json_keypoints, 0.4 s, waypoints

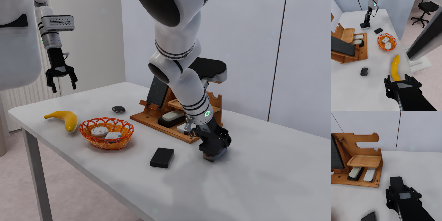R 407 -277 43, 64 9 -77, 13 -99 -1, 54. L 272 246 118, -7 -42 -91, -99 17 0, 61. Camera -152 -612 371, 69 63 -35, 67 -74 0
{"right": {"points": [330.3, -287.5, 135.1, 401.8, -240.1, 43.4, 411.5, -313.4, 42.9]}, "left": {"points": [280.3, 295.5, 226.7, 231.7, 252.4, 118.0, 311.5, 238.7, 117.9]}}

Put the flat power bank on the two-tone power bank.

{"right": {"points": [330.2, -287.0, 129.1, 401.5, -236.1, 37.4, 411.7, -317.4, 36.9]}, "left": {"points": [279.2, 296.3, 225.6, 230.6, 253.0, 116.8, 311.4, 239.6, 116.9]}}
